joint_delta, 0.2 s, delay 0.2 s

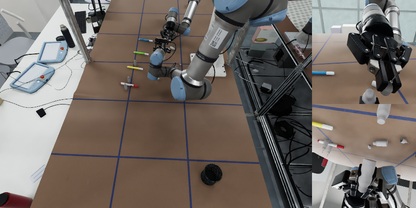R joints 21 -67 84 12 98 178, 340 -28 191, 17 95 -25, -97 12 -22, 15. L joints -29 -131 -63 -193 -125 -10, 362 -29 141, -17 -90 -40, -98 19 0, 20. Camera 383 1114 1006, 2 -57 -82, -100 -3 0

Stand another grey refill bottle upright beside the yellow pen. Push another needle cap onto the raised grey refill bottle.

R508501495488505365485 L500500500500500500480
